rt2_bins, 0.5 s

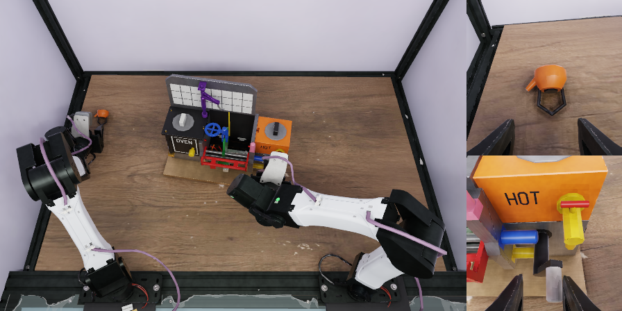R 271 -75 129, 82 -11 -57, -17 -98 -5, 27. L 489 467 35, 93 -8 -36, -10 -100 -1, 47. Camera -178 25 979, 51 -1 -86, 0 -100 1

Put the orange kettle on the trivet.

0 84 87 155 136 167 160 181 126 128 123 126 131 128 133
